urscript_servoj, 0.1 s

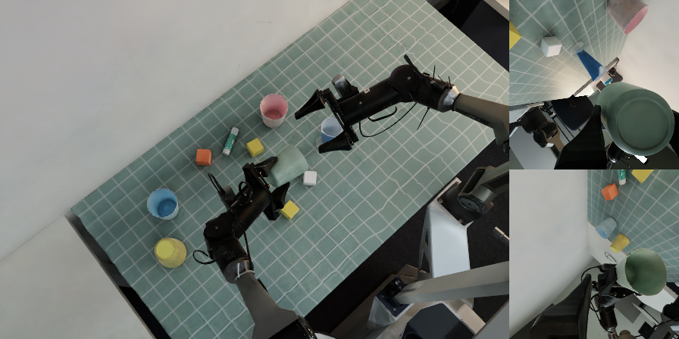R joints 11 89 -63 75 53 29, 346 -58 241, 30 85 -44, -73 -9 -68, 100. L joints -8 93 -58 -78 60 -22, 332 60 209, 21 -89 -40, 76 -10 65, 63. Camera 150 282 1161, 22 -19 -96, -65 -76 0
servoj([0.1908, 1.5591, -1.0924, 1.3041, 0.9254, 0.5123]) # right
rq_move(2) # right
servoj([-0.1364, 1.6310, -1.0147, -1.3655, 1.0462, -0.3864]) # left
rq_move(96) # left

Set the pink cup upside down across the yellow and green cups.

servoj([0.1989, 1.6110, -1.1798, 1.1483, 0.9486, 0.4592]) # right
rq_move(0) # right
servoj([-0.0938, 1.5828, -0.9833, -1.1711, 1.0044, -0.3343]) # left
rq_move(199) # left
